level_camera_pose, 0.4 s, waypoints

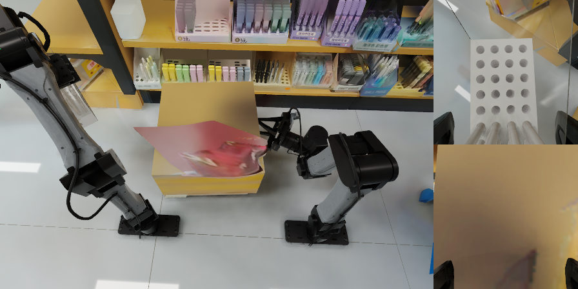R 142 692 466, -89 -4 46, 0 100 8, 84. L -417 464 449, -35 80 49, 82 0 58, 76. Camera 857, 0 87 50, 100 0 0
R535673366411496546500600508084 L396616362465580549582500558076

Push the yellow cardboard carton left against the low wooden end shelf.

R526673361405496532500600510084 L396616362466580549582500558065
